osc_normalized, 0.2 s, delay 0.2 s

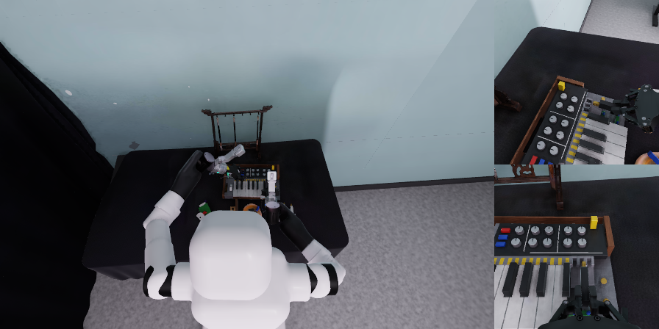R 514 -139 74, 81 -4 -58, -4 -100 1, 10. L 566 1 132, 22 -66 -72, -95 -31 0, 30. Camera -148 -30 1257, 57 1 -82, -1 -100 -1

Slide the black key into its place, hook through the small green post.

[-0.003, 0.007, -0.086, 0.005, -0.047, 0.013, 1.00, 0.000, 0.000, 0.000, 0.000, 0.000, 0.000, 0.15]
